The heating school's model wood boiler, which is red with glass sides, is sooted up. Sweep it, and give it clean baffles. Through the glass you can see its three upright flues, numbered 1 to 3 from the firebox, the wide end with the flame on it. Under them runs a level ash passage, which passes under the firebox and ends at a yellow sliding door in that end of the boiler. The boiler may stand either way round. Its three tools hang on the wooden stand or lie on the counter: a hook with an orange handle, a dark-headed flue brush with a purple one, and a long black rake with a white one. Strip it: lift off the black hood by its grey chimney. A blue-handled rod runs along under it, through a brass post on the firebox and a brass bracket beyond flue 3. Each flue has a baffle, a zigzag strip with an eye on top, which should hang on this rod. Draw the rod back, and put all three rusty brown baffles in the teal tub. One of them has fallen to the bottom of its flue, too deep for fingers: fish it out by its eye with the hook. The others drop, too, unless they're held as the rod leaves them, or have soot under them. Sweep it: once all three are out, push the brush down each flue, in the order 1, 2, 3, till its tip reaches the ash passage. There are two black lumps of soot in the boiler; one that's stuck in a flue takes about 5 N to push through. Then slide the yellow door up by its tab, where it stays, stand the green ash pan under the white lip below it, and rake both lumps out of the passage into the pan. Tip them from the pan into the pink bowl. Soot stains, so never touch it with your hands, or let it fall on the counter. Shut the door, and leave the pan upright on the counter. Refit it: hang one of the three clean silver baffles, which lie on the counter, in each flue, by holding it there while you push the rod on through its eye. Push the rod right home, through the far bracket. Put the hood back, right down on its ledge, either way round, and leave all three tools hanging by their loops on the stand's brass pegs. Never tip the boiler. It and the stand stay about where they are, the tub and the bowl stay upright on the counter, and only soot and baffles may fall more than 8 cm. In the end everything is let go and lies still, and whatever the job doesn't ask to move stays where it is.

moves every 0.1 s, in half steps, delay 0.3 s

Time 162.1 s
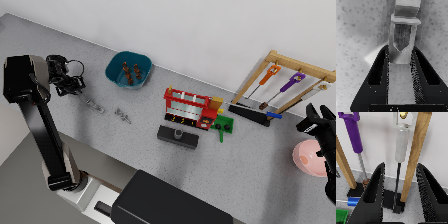C565 R609605305520523595598501479037 L382679361490598519588500548022

R450542488491502504500 L496490506503464503490
R452542487490502502500 L494490507503462503490
R450542488490500502500 L496492506501462502490
R449542486490500502500 L496494506502464504490
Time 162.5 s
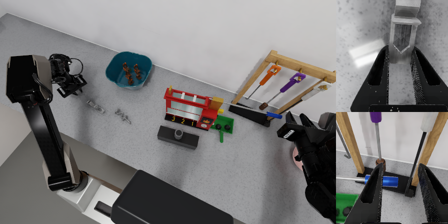C565 R600615303521531593597501477038 L382678361484597516571500571022

R449542486490500502500 L494494507503462503490
R449542486490500502500 L496508506503474501490
R450542488490500502500 L494520507503486503490
R450544488491500504500 L495516504502492504490
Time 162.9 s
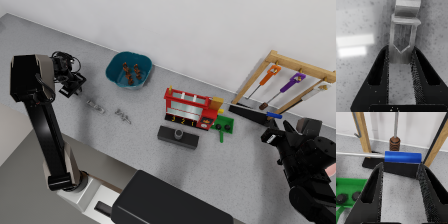C565 R591624301522538590597501476038 L381678361480597510548501588022

R452546487489502505500 L496506502
R452550487488502503500 L496500500501498502514
R450548488490500502500 L496500500500498500513
R452550487491500504500 L496500500500498500511
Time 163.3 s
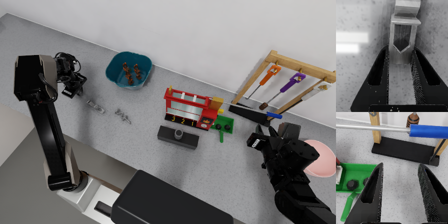C565 R583631298523543587597501475038 L381680362478597509540500592022

R452548487491500504500 L495496503
R455548488492500502500 L495496503
R455550488492500502500 L496496502
R456552485492502502500 L497498503
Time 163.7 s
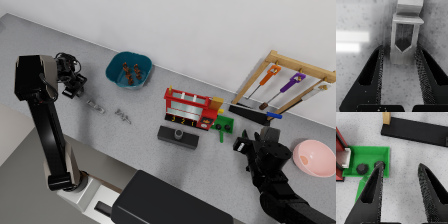C565 R574640296523550584596502473038 L381681361478597508540501592034

R456552485494500501500 L499498503
R472532491
R476530491496500502500
R476530491
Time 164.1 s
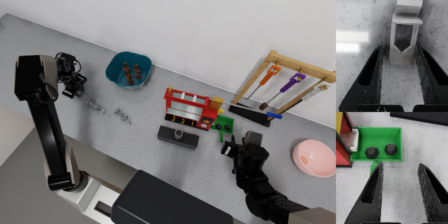C565 R566649294523554581596501472038 L381681362478597509540501592034

R472530491498500501500
R483524492
R487516495
R489514494498500501500
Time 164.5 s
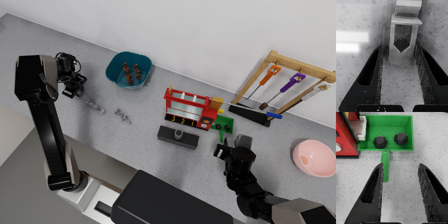C565 R561655292523555580596502472038 L381681362478597509540501592034

R487514495
R489516494
R489516494
R489514494499502498500
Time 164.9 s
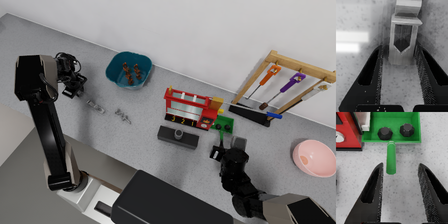C565 R559658292522556580596502472038 L381681362478597509539501592034

R489514494
R489510496
R497506497
hold
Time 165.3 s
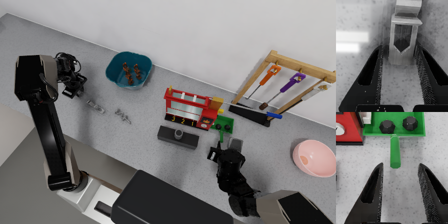C565 R557661291523557579596501471038 L381681362478597509539501592034

hold
hold
R502510510498500501487
R506520523498500501487
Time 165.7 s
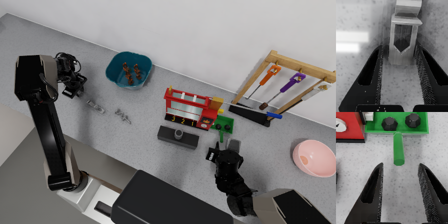C565 R556662291523557579596500472038 L381681362478597509539501592034

R508522532500500500493
R510520526
R506514523
R505508515
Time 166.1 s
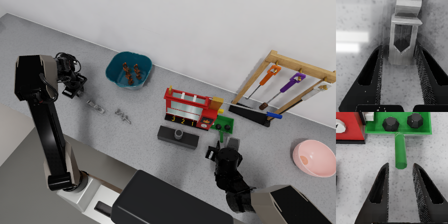C565 R557664293523558579596501472027 L381681362478597509539501592034

R503506512
R503506512
R504508514
R505508515
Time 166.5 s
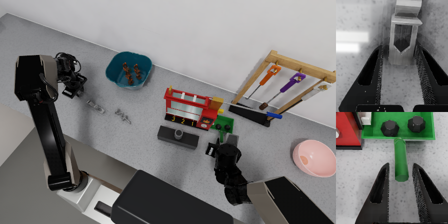C565 R558667297523558578596500472026 L381681362478597509539501592034

R505508515
R503506512
R501504506500500500473
R500500504500500500473
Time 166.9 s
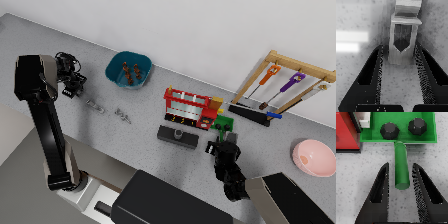C565 R558669299523557579596500472026 L381681362478597509539501592034

R501498502500500500488
R501498502500500500488
R501498502500500500488
hold
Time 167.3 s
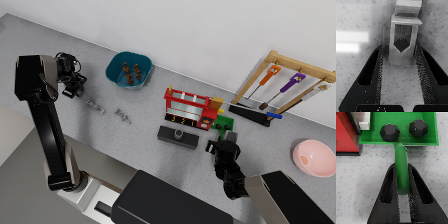C565 R558670300523558578596500471013 L381681362478597509539501592034

hold
hold
hold
R512498497 L505470497501504502500
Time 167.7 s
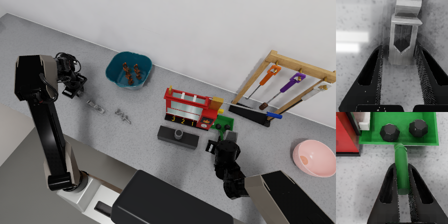C565 R559670300523558578596500471013 L381681362478597509539501592034

R523498494 L513442494499508503500
R523500494 L511444499501508502500
R524498491 L508460507500520504508
R526494490 L508474503493532508508
R523476492 L509484500489536509500
R511458495 L510488502489538509500
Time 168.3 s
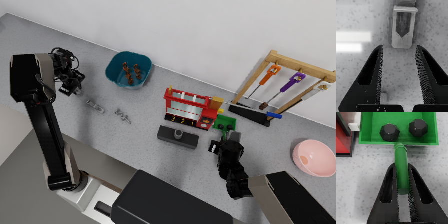C565 R562670300523558578596500472013 L382673361477597509544502590036

R514444496 L509490500488538508500
R523438494 L509490500488536508500
R540452486504504500490 L505492502488536508500
R552464478504506500490 L507494501488536508500
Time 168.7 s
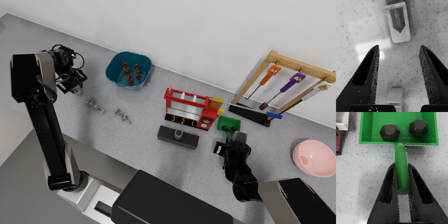C565 R566666297523560577596499472013 L383671360473596507565512575041

R554474473 L504496500488536508500
R556476472500506500490 L506498499487538506500
R555472475502508499490 L504498500487536506500
R555472477502508499490 L504498500487536506500
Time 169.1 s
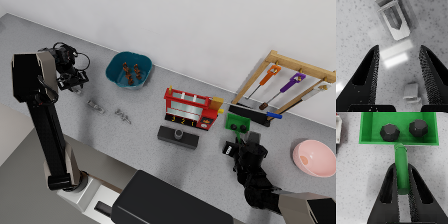C565 R573658295524558578596500471013 L384669360470595507581522554041

R554472478502508499490 L504500500487538506500
R555474475502508499490 L504500498488536508500
R555472475502508499490 L504500498490536507500
R555472477502510499490 L505502497487538506500
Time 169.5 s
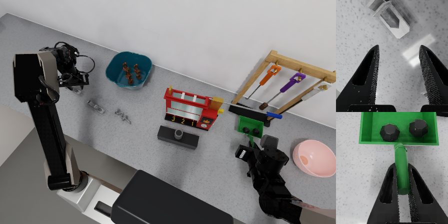C565 R583654290527559576594500466013 L384668360467594507591530528041

R556472479502510499490 L504500498487536506500
R555470481504510498490 L504500498487536506500
R557470480504512498490 L504500498487536506500
R558470482504510498490 L505500497489536505500
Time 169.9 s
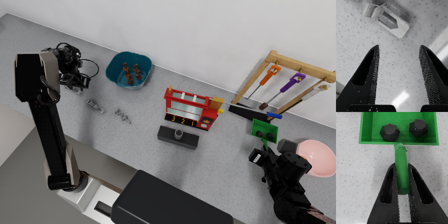C565 R594650285531559574592500462013 L384669360465593508594535499041

R558470482502510499490 L504500498489538505500
R558470482502510499490 L503498497487538506500
R559468484504510498490 L504498498487536506500
R559470484504508498490 L504500498487536506500
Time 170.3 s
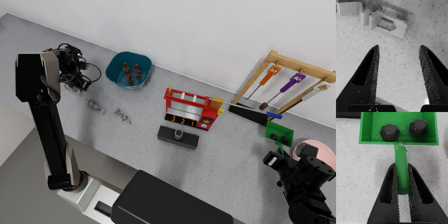C565 R604646280536559572590500456013 L384669360464593509588538472041

R559470484504508498490 L504500498490536507500
R559470484504508498490 L503500497490536507500
R555472486 L505498496489534505500
R550474488 L505498497489530505500
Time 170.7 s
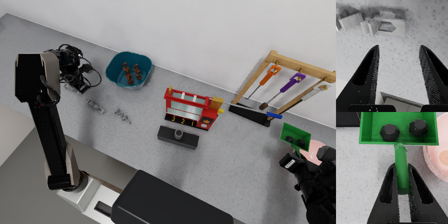C565 R615642277539559570587501451013 L384669360462592511575537446041

R540480491 L504498498494522505500
R532484494502504499490 L504500498495518503500
R526488495 L504500498495516503500
R522488496 L502500499495514503500
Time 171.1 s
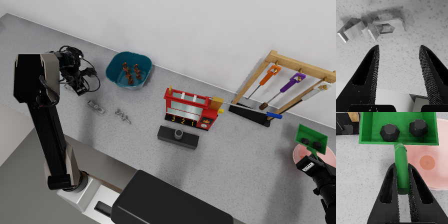C565 R625637274541558570586501449013 L385669359462591513559535428041

R518490496 L502500499495512503500
R516490497 L504500498496510502500
R514490498 L504500498496510502500
R513492499 L504500498498508501500
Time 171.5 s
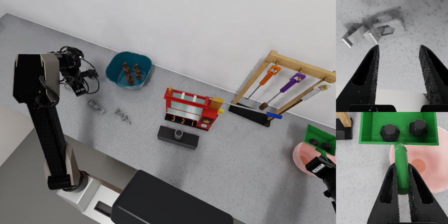C565 R630635273542558570585501448013 L385668359461591514551534421041

R509494500 L502500499494520505500
R503496503 L504500498488534508500
R501496502 L505500497487536506500
L504500498487536506500
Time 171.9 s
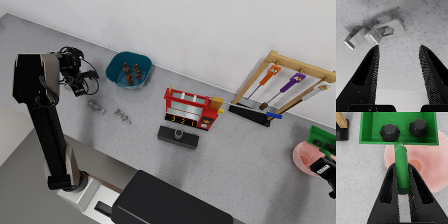C565 R632635272542558570585501448013 L385668359461591515544532416041

L504498498488536508500
L504498498488536508500
L505500497488536508500
L504500498488536508500
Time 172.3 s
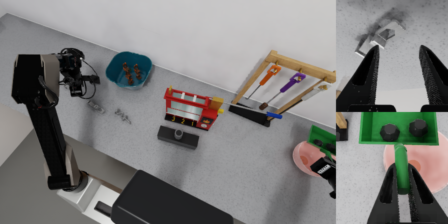C565 R632635272542558569585501448013 L385669359461591516519525405041

L504500498488536508500
L504498498488536508500
L505498497486536508500
L505498497487534510500
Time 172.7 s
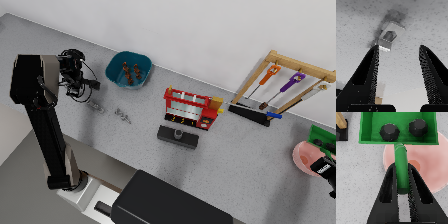C565 R632635272542558570585501448013 L385669359461590519492517402041

L504498500487534510500
L506500499486536508500
L504500500494520505500
L504500498
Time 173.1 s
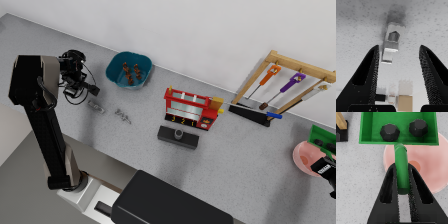C565 R632634272542558570585501448013 L385668359460589521466506406041

hold
hold
hold
hold
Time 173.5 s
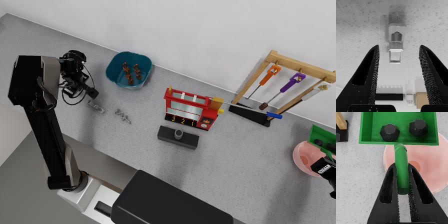C565 R632634272542558570585501448013 L386668359460589522454501411041

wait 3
R500500500512518521490
R500500500525536541490
R500500500530542552490
R502502499532546556490
R500502500533548557490
R500504500533548557490
R501504497532544556490
